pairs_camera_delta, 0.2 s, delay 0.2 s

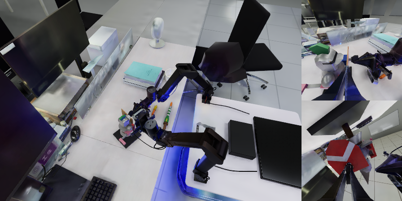R -115 85 1087, -71 58 -40, 61 22 -76, 10. L -92 105 984, -67 -38 64, 72 -54 43, 0. Camera 1023, 0 -62 -79

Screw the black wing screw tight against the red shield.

R: position x=+2 y=+1 z=-3 rotation rx=-23.4 ry=+17.8 rz=-15.2 grip=-10 | L: position x=+0 y=+0 z=+0
